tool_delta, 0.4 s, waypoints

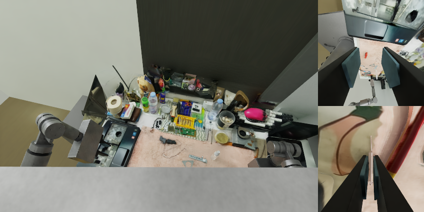R 528 861 155, 0 99 -12, -100 0 0, 6. L -238 682 219, 41 91 -3, 9 0 100, 34. Base. Camera 875, 1 83 56, 100 -1 0

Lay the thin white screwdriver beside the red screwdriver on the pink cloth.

R500500494500500500497 L500500500500500500499 B500500500
